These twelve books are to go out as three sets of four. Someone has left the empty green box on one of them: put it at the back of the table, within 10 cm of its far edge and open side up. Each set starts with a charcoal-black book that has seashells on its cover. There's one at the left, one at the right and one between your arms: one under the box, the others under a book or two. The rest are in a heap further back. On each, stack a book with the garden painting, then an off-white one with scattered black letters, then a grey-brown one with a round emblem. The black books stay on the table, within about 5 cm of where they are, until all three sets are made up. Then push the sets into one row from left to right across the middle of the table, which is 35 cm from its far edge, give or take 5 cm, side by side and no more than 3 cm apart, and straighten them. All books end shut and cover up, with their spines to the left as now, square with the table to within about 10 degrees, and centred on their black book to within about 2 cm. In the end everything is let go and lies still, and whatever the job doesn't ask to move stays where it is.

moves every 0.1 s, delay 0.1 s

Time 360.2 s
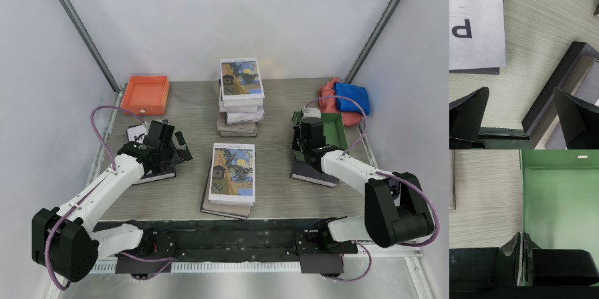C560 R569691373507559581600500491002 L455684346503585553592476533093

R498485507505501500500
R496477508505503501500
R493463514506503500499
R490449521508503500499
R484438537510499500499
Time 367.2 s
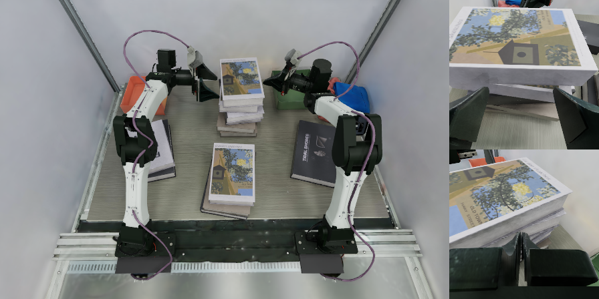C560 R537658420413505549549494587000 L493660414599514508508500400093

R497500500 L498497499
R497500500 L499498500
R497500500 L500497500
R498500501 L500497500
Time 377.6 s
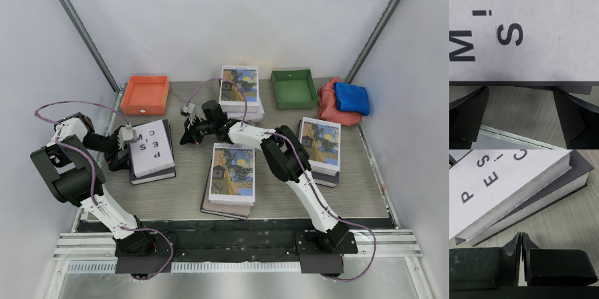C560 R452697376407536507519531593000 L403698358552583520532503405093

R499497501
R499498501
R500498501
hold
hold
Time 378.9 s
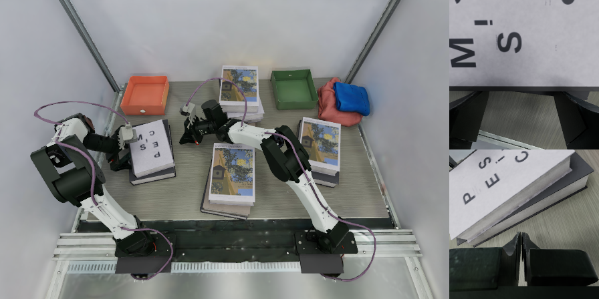C560 R452696376407535506518531593000 L406697359557580521532503405093

R491499498503502500500 L533498509507502479500
R486497491503499501500 L536497509506502478500
R482495486503497503500 L537495508505502478500
R476489477503494505500 L537490507504502479500
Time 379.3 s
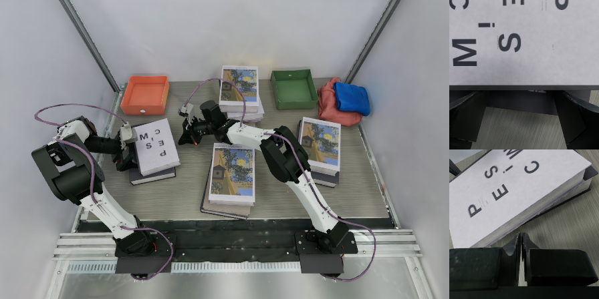C560 R450696374407535506517530594000 L412697360569568525533502405093

R473483470503491507500 L538486506504502480500
R475460470506489512500 L542479506504502479500
R475436468509487516500 L549471506504502477500
R483425468512486517500 L556456504505501475500
R491413467514486519500 L562441502507500473500
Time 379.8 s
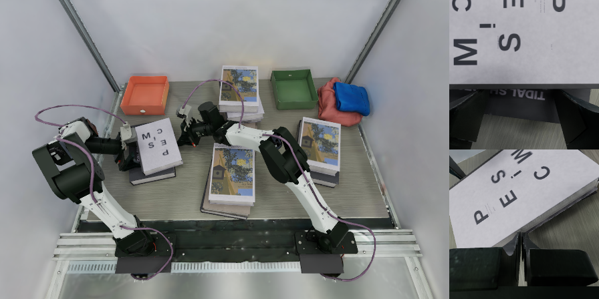C560 R449696373406535505516530594000 L414697361572565526533502406093

R504401464515486520500 L571427498507500471500
R511390462516486521500 L576415495507500471500
R521386459516487521500 L583409491506502471500
R529388456516488520500 L589410488504504471500
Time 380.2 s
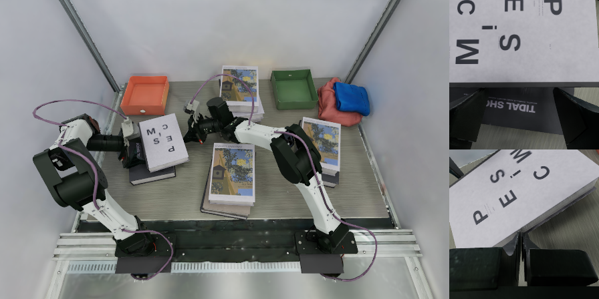C560 R458685372406533507517528595000 L423686360575559528532504405093

R539397451515490518500 L594415485504507472500
R545407449514491517500 L597419483505510473500
R549421448514493515500 L599428480505513474500
R552433449513496514500 L600434480506516475500
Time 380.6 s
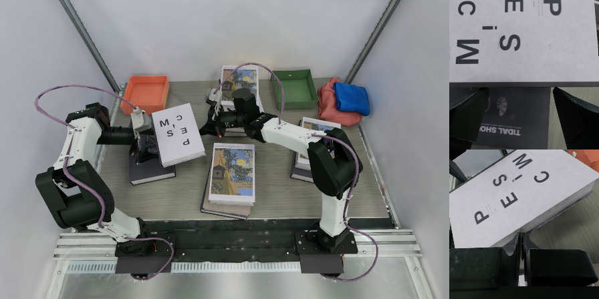C560 R477666367405527514521523595000 L442669356580554526528505404093

R556447450513498512500 L602443483506519477500
R559457452512499511500 L603449486506521479500
R562468458511501510500 L607453494507523479500
R563477462510502509500 L610456500508525480500
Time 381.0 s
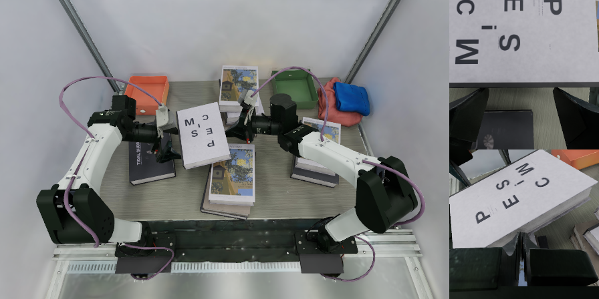C560 R498657359406523524529519594000 L462662351585550517519502402093

R564488466509503508500 L612457503510525481500
R564495468509504506500 L615458504511525482500
R562499470509505505500 L616456503513524481500
R561502471509505505500 L617453501515524480500
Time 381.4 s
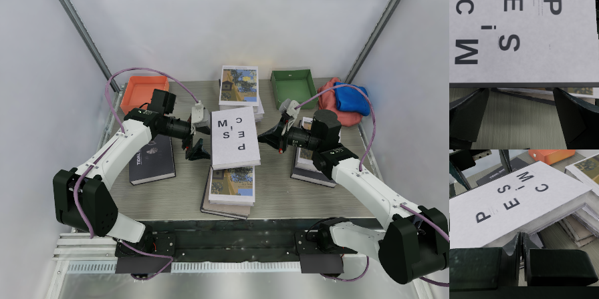C560 R528655352412517544546515587000 L491662350588547500501497400093

R557507473507505504500 L616453499515523478500
R554513476505505503500 L616453497515523477500
R551518484502505503500 L615453497515523475500
R550523490499505503500 L615451496514523474500
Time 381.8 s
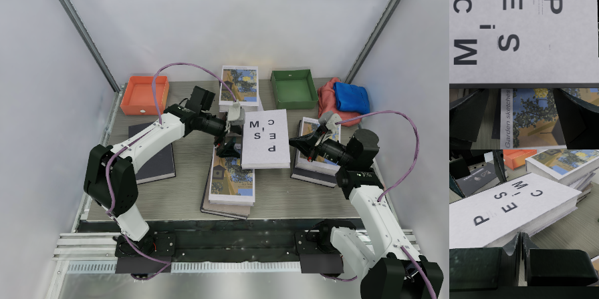C560 R553655350424511564564508576000 L516666352588546488489495401093

R551520499499504502500 L617449496514523472500
R552515505502503501500 L618447494514523470500
R552516509501501502500 L618449492514522469500
R552513512502499502500 L618449489514522468500
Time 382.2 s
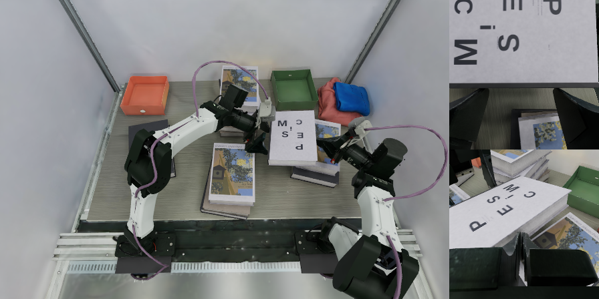C560 R578661353440511579580506560000 L541672358589542480481493402093

R542516510501497503500 L609454483514521469500
R533520508501495503500 L601460477514521470500
R512532501498493505500 L579466470513520473500
R498541496495493508500 L564468466512519476500
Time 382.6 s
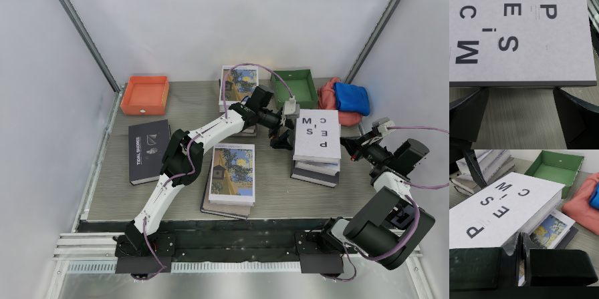C560 R599668359451513586587507548000 L562678365591535478478496403093

R485533493495491508500 L548462462511518479500
R481522492497491508500 L540453463511517480500
R478517491497492507500 L536459463510516482500
R477517490497492508500 L534471463509515484500
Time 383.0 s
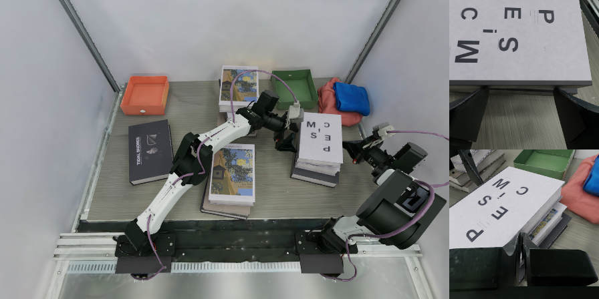C560 R606678361454516587589508545000 L569686367591534476476495403093

R480520491496494507500 L531477467508514485500
R483522492495496507500 L529484471508512486500
R495519494496501504500 L516492484506509490500
R506514496498506500500 L503499496504506495500
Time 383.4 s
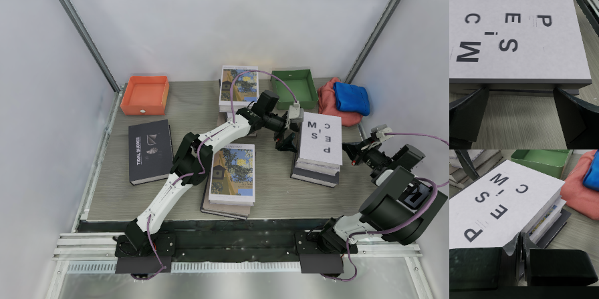C560 R607681361455518588589508544000 L569686367592532476476497403093

R516498494501510498514 L489483500504504496500
R527484492503515496506 L476467506505502497500
R506465489507508497514 L461453503505497497485
R480449487510498497505 L450430501507492495485
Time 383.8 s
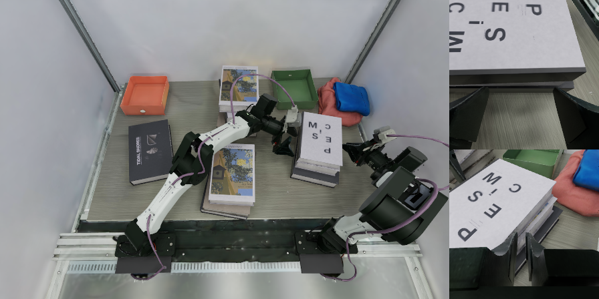C560 R611679360462516591592504538008 L566690364590534471472493404091

R440453486509482500526 L433414493509487492472
R412465485507469502519 L426405489512485489482
R392490481501459504530 L416417484512484487471
R387508475498456504517 L410433485511484486482
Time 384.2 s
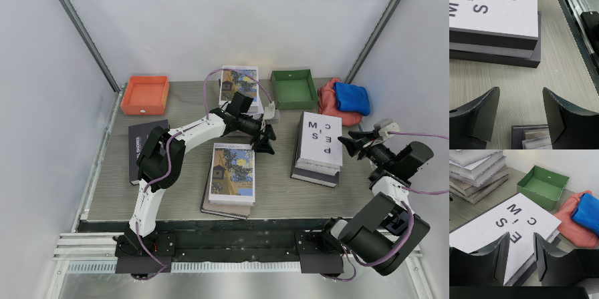C560 R596661359448506585584488553034 L541676356591535478481488403060

R389517467495455504528 L405457484509482487471
R392520461496455502517 L403471482508481488482
R399527455494456501529 L406487478509479489472
R406536450492458500517 L409496476510478489483
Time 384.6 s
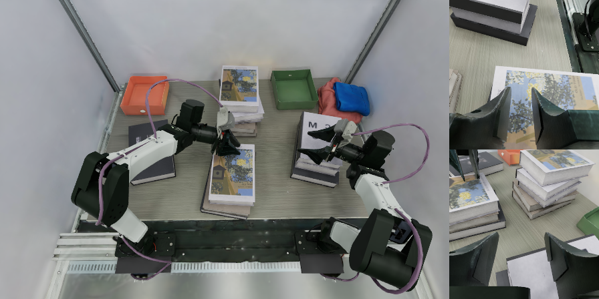C560 R560662351413505549548488587066 L507668348595530497500489401026

R423550454489467497522 L425514483512477495482
R437560459488476493511 L439529491513477502493
R456559470490488489510 L472531498512484508490
R469555480493497485500 L494531503511488513500
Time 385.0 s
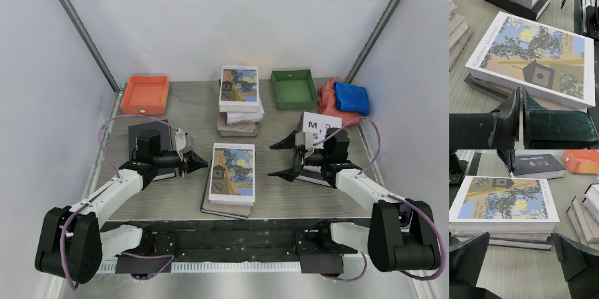C560 R533672338401509511510493599091 L482677337594528519523489403001

R483541488495502487500 L508520509510493512500
R490532491495503489500 L512513510509496509500
R498524494495504493500 L506504515509495506500
R501520494495504495500 L502499518509495503500
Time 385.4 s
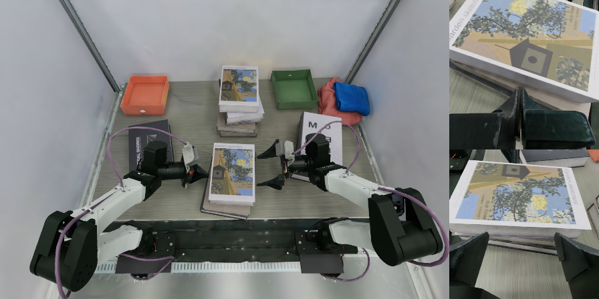C560 R526681334402519506505493600092 L484686333591537520525491404000

R503517494493503496500 L499496517508495501500
R503514494493503497500 L497495514506497500500
R502512494493502497500 L498495513506497500500
R502512494493502497500 L499494513507497500500
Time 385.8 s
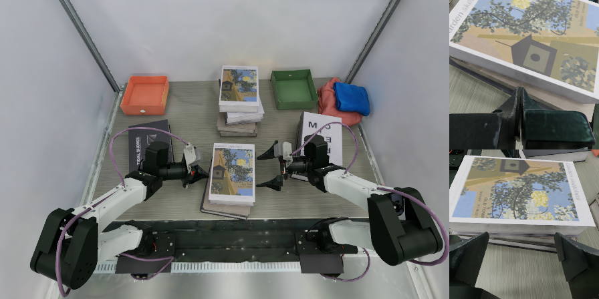C560 R526682334402520508507494600092 L483687333589539521527492404000

R502512494493502497500 L500494512507498500500
R502512494494502498500 L500494512507498500500
R502511494494502498500 L500494512507498500500
R502511493494502498500 L500494512506498500500
